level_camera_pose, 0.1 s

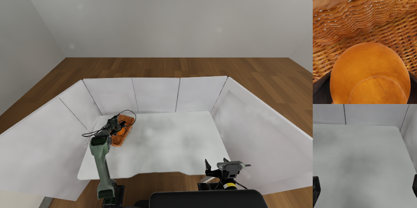R 322 718 204, -2 45 89, 100 -4 5, 100. L -351 961 540, -4 97 23, 68 -15 72, 74. Camera 1015, -1 75 67, 100 2 0
R580679301498545589600496505100 L412740385496597523568485572074

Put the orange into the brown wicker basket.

L412740385496597523567485572100
